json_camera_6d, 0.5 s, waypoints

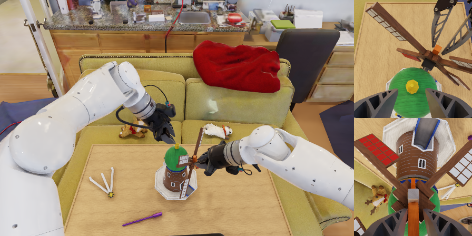R 78 153 861, -58 28 76, -49 63 -60, 21. L -18 73 851, 52 62 59, 1 68 -73, 29. Camera 979, 2 -74 -68
{"right": {"position": [0.078, 0.153, 0.861], "rotation": [0.650, 0.725, 0.230, -0.490, 0.630, -0.603], "gripper": 0.021}, "left": {"position": [-0.018, 0.073, 0.851], "rotation": [0.856, -0.388, -0.341, 0.014, 0.678, -0.735], "gripper": 0.029}}

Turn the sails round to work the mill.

{"right": {"position": [0.096, 0.141, 0.833], "rotation": [0.644, 0.727, 0.239, -0.487, 0.630, -0.605], "gripper": 0.022}, "left": {"position": [-0.018, 0.073, 0.850], "rotation": [0.857, -0.388, -0.340, 0.016, 0.679, -0.734], "gripper": 0.029}}
